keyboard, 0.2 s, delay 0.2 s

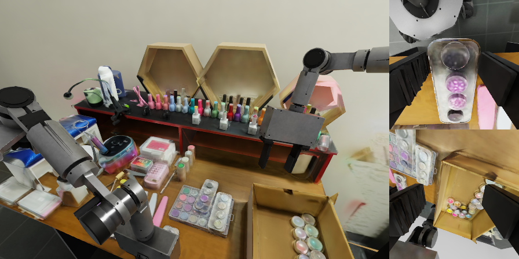R 237 379 401, -20 95 -25, 98 21 0, 72. L -107 566 219, 0 100 1, -93 0 36, 61. Base. Camera 580, 0 54 84, 100 0 0

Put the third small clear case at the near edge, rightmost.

R> x1 L> d1 r17
